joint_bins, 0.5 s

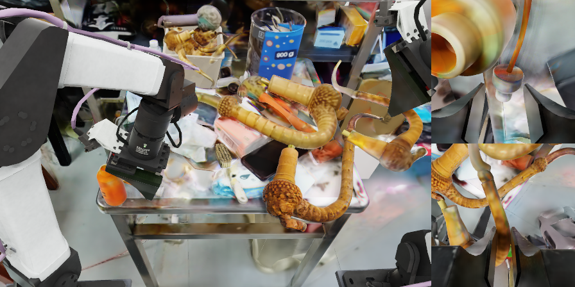R joints -3 71 81 -78 -16 -34, 229 -273 230, 38 26 -89, 56 -83 -1, 17. L joints -33 101 64 -70 -14 -118, 215 164 33, -10 36 -93, 98 -10 -15, 48. Camera -148 60 556, 67 -5 -74, -5 -100 3

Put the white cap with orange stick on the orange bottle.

128 128 128 128 128 128 1 129 129 123 134 127 129 140
